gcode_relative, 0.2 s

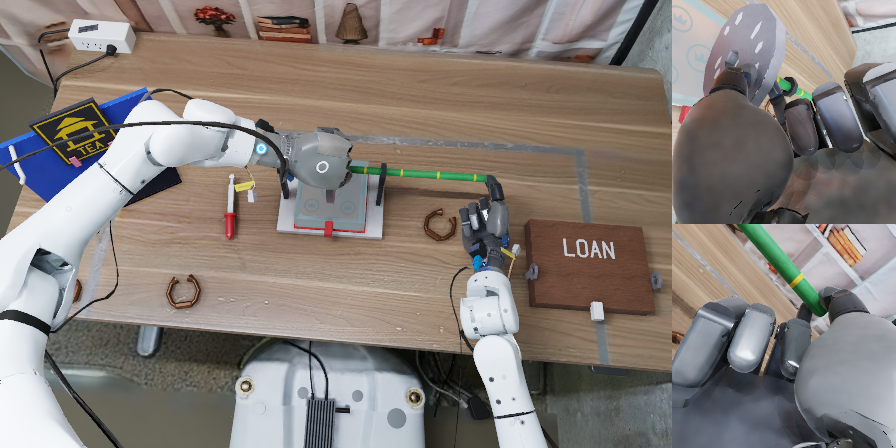R 593 -287 151, 89 26 38, -39 0 92, 11, tips -55 -154 228, -55 -174 228, -28 -136 138, -7 -141 132, 7 -153 121. L 585 16 196, 68 -11 -73, -3 -99 12, 11, tips -60 156 217, -60 177 218, -32 148 126, -15 158 120, 5 161 111. Camera 110 -17 1036, 39 2 -92, 5 -100 0

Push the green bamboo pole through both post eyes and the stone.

T1 G91 G1 X0.0 Y13.0 Z-0.8 A0.1 B0.5 C0.0 S0.0
T2 G91 G1 X0.0 Y0.0 Z0.0 A0.0 B0.0 C0.0 S0.0
